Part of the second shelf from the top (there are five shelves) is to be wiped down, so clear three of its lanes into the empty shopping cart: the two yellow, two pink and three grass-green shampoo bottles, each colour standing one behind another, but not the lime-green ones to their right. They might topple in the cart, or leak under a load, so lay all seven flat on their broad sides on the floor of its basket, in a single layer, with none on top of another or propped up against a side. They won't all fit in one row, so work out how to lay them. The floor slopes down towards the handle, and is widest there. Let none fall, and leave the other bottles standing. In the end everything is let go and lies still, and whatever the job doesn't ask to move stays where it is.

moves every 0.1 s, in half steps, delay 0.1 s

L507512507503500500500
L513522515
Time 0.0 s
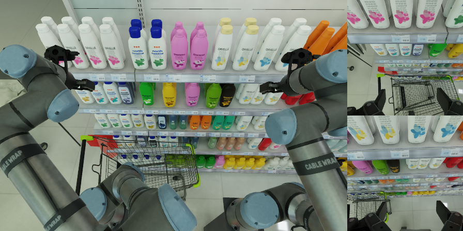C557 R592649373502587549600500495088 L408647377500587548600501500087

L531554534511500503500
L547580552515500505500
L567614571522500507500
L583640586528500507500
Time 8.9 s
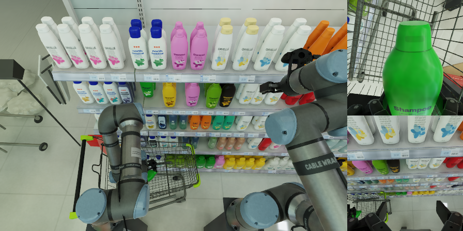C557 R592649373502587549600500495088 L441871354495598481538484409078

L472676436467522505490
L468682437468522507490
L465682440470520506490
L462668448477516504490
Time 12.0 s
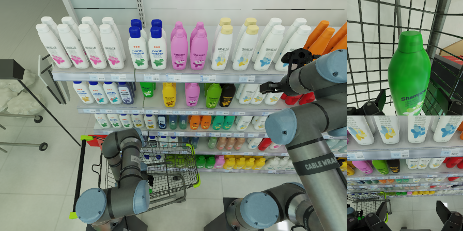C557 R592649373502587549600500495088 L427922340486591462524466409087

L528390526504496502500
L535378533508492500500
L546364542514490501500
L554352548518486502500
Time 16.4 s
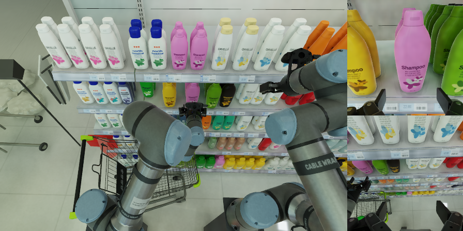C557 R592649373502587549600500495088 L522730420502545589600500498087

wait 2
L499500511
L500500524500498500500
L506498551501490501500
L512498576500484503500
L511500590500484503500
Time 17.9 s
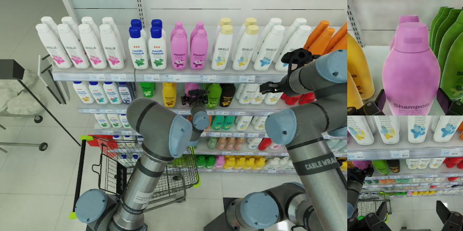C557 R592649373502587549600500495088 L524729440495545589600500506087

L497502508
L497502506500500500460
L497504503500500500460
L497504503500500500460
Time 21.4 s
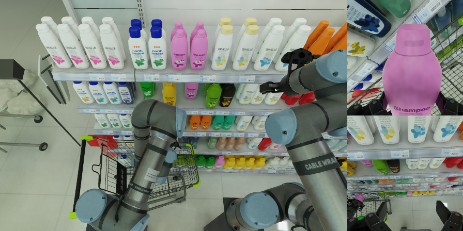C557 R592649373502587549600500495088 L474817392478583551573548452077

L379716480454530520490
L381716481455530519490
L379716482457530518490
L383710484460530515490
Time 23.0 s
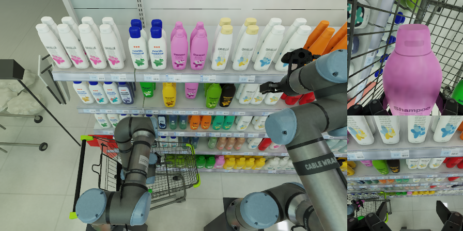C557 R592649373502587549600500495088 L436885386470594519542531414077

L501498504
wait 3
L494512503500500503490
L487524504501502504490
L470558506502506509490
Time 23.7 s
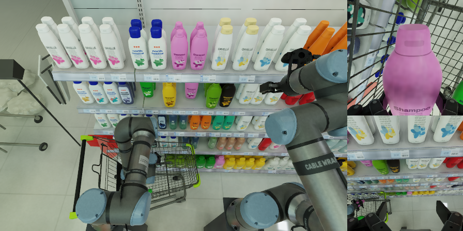C557 R592649373502587549600500495088 L436885387470594519542531414077

L456590502502510511490
L443616506504514513490
L436630507503514516490
L436634507505514514490
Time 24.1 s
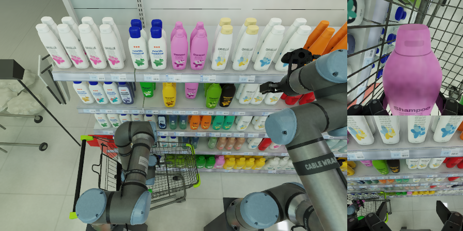C557 R592649373502587549600500495088 L432894388467592522537534414077

L439630507505514514490
L445620501504510510490
L450610499504506507490
L458598495501504504490
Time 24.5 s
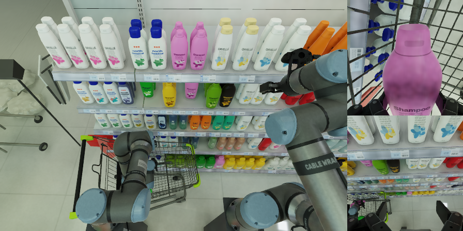C557 R592649373502587549600500495088 L425910390464589526530538412077

L461588492
L468578491
L471568491
L476556492
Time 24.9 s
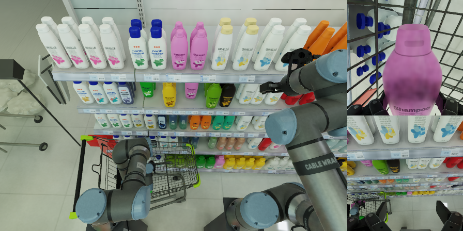C557 R592649373502587549600500495088 L420919390463589527529539412077

L481546490
L488532492500500500514
L492522494500500500510
L495514494500500500510
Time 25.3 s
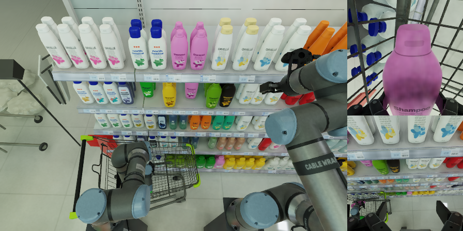C557 R592649373502587549600500495088 L418926389463589527529539412077

L497508494499500501510
L497506494499500501510
L500504494
L500504494
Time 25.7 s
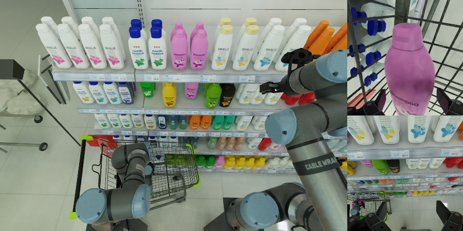C557 R592649373502587549600500495088 L417927389462589527529539412087

L502502496
hold
hold
hold
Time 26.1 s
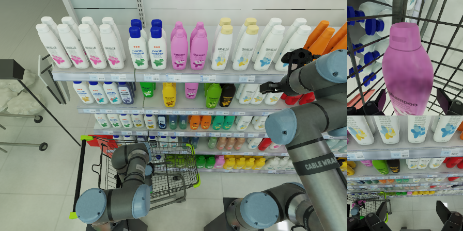C557 R592649373502587549600500495088 L417927389462589527528539412087

hold
L501488499
L504478499
L509462498
L511450501
L514434498
L517424495
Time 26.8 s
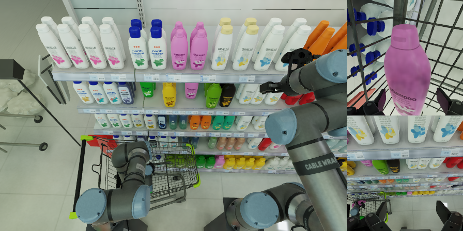C557 R592649373502587549600500495088 L418924388462589526528538412087

L522408494500498497500
L524394494499494496500
L532376493498490491500
L536362495498484489500
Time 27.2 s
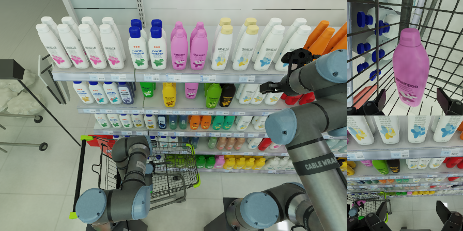C557 R592649373502587549600500495088 L421914387463589526530538412087

L545342500501480483500
L552326504504474480500
L563306513511472479500
L571292522518468478500
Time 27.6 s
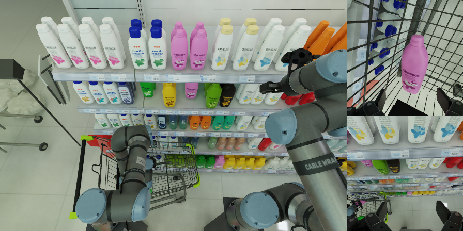C557 R592649373502587549600500495088 L425899386465591523537536414087

L578282530527468479500
L582276537532466479500
L586274541537466478500
L587272546539466478500
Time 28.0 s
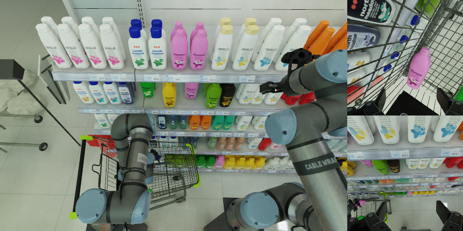C557 R592649373502587549600500495088 L434871390471592527553539425087

L588272547542466475500
L590272549544468474500
L591272550545468473500
L589274551545470473500
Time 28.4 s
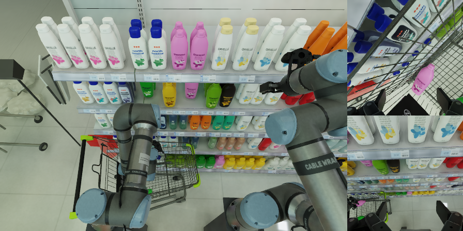C557 R592649373502587549600500495088 L445844395475589539566545440087

L589274551547470471500
L589272551547470468500
L589272551547472466500
L589272551547472463500
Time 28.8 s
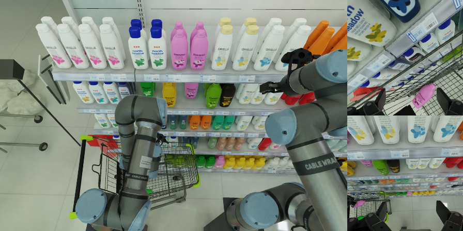C557 R592649373502587549600500495088 L456817402479583552578546458087

L589272551546474461500
L588272550547476460500
L588272550548478457500
L588272550546478456500
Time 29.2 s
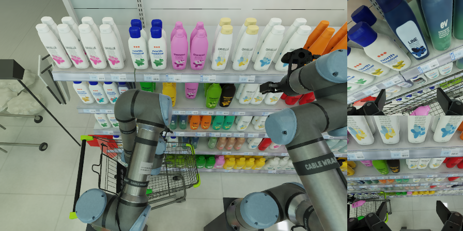C557 R592649373502587549600500495088 L466790408485574565589540476087

L587270548546480453500
L587270548545482451500
L583278547542486451500
L580286544541488453500
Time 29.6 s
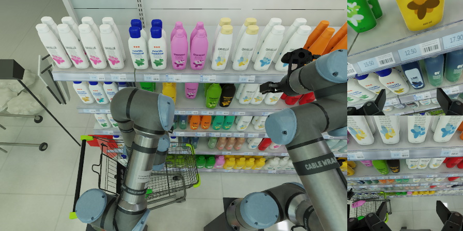C557 R592649373502587549600500495088 L477763414491563578596525490087

L570312539536492457500
L563334534533494462500
L550370528524496470500
L539398522520498477500
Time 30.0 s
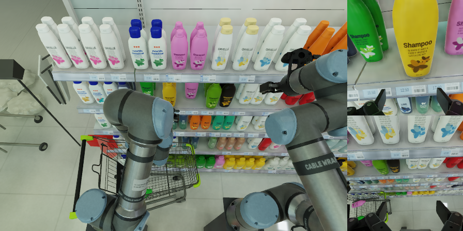C557 R592649373502587549600500495088 L485741419498551586600508497087

L525432515514498485500
L515458511508500490500
L508476506504500496500
L504486504
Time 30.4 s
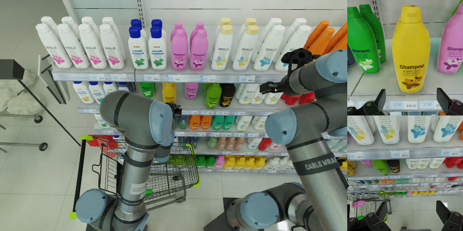C557 R592649373502587549600500495088 L489732421501546589600501498087

L503492503
L501494501
L501496501
hold
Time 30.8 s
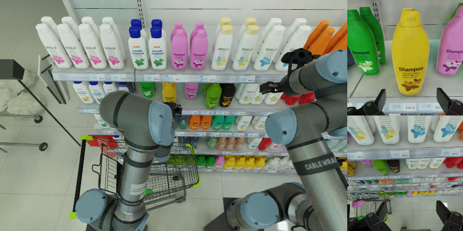C557 R592649373502587549600500495088 L489730421501545589600501498087

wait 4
L501500516500498500500
L501500534
L504502564500492500500
L504504591499490499500
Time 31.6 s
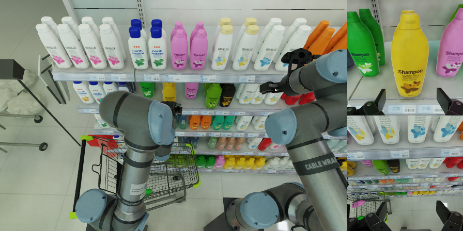C557 R592649373502587549600500495088 L490730422501545589600501498087

L502504601499490499500
L499504600499492499500
L498504585
L496504568
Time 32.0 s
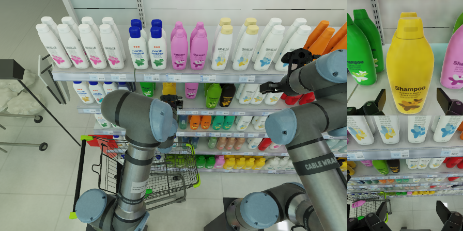C557 R592649373502587549600500495088 L490730434498545589600500502087

L496502547500498500460
L497502530500500500460
L496502517500500500460
L497502508
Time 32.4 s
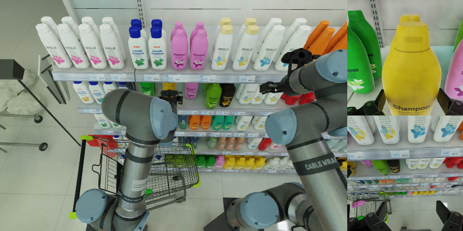C557 R592649373502587549600500495088 L490730440497545589600500503083

L498502504500500500460
L499504501499500501460
L499504501499500501460
hold
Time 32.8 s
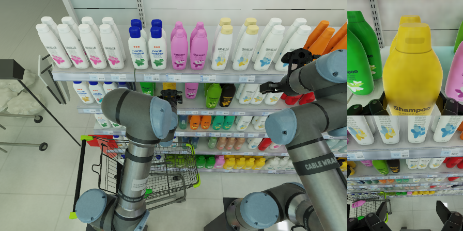C557 R592649373502587549600500495088 L490730441498545589600500503077

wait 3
L498490491
L498478483
L498476448
L502472415
L504478376
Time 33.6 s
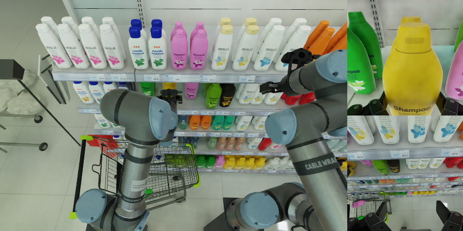C557 R592649373502587549600500495088 L490729440497545589600501503077

L502484344
L491524328492504510490
L480564322485510522490
L465612338474516534490
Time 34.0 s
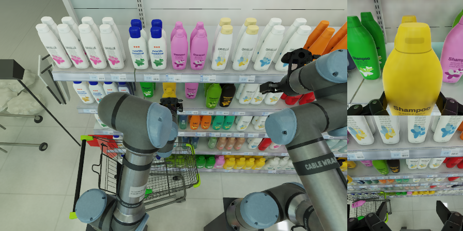C557 R592649373502587549600500495088 L490728422497546589600502502077

L452648357467520544490
L444676381461524549490
L439694399458526552490
L435704416454530550490
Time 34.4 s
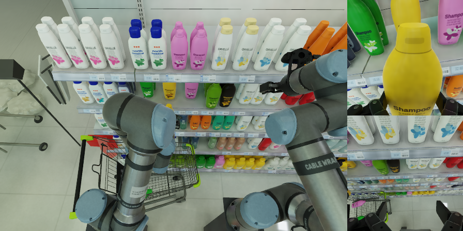C557 R592649373502587549600500495088 L486741406495555583599516495077

L432710427452532548490
L431714436452534546490
L429716440451536544490
L431718444451536541490
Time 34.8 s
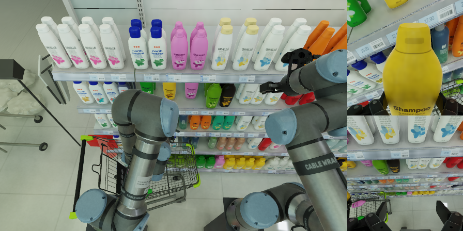C557 R592649373502587549600500495088 L477769396492570571590535476077

L431718447450538540490
L430718450450538537490
L429718451449540533490
L428720450449540530490
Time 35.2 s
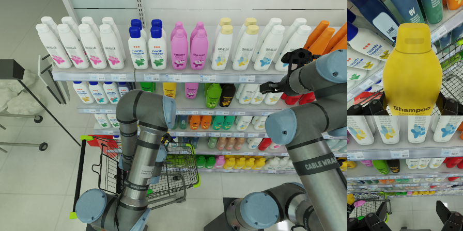C557 R592649373502587549600500495088 L470792391489581558580542457077

L426720451449540527490
L426720451449540524490
L426720451449540521490
L426720451448540520490
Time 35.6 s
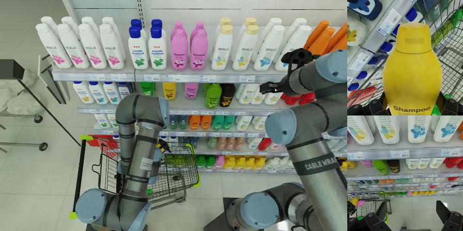C557 R592649373502587549600500495088 L460822384486591540564539434077

L426720451449542519490
L426718451450540516490
L425718452451540514490
L427710455454538512490
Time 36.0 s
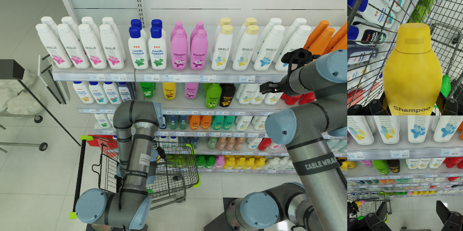C557 R592649373502587549600500495088 L451849379483596522548528417077

L429702457456536510490
L438678461463532509490
L444654465468528507490
L456618472476520506490
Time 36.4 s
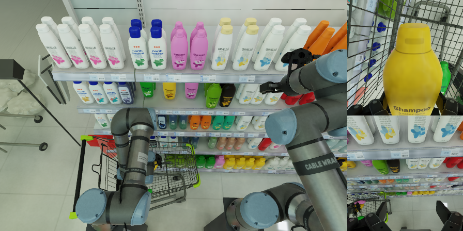C557 R592649373502587549600500495088 L443873374481598507534513407077

L466590480483516505490
L478558488489510502490
L488534492494506503490
L493518495
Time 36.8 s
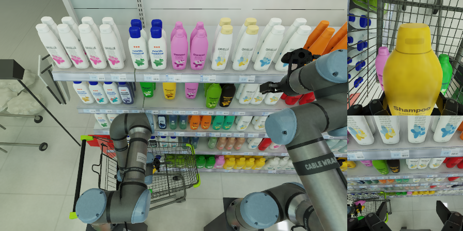C557 R592649373502587549600500495088 L438885371479598500527506404077

L496508498
L499504499
hold
hold
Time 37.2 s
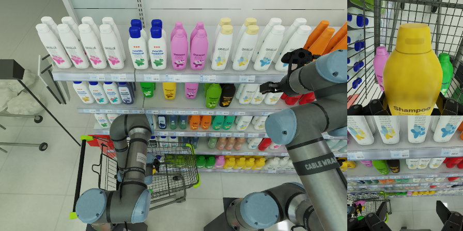C557 R592649373502587549600500495088 L438887371479598499526505404077

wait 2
L494514497497502500490
L489528494496504501490
L475564487491508502490
L463596482489512502490
L454620479487514504490
L449634476487516504490
